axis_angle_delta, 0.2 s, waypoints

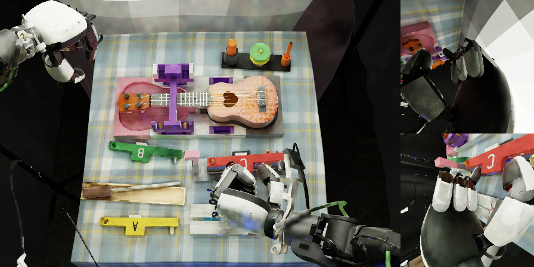R 368 -70 64, 58 -1 -82, -1 -100 1, 42, tips 41 108 71, 45 45 84, 26 79 3, 39 82 -12, 57 74 -22. L 569 244 123, -21 -45 -87, 91 -42 0, 25, tips 23 -99 80, 24 -51 84, 19 -76 14, 35 -76 4, 52 -75 -7. Camera 151 -9 869, 34 3 -94, 1 -100 -3

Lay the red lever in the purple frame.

right position: 0.2 0.1 -0.3; rotation: 0.95 -0.28 -0.09 0.4; gripper: 0.0; thumb: 0.0 -0.3 -0.1; index: 0.0 0.3 -0.1
left position: 0.0 0.0 0.0; rotation: 0.89 0.01 0.46 0.1; gripper: 3.1; thumb: 0.0 0.0 0.0; index: 0.0 -0.1 0.0
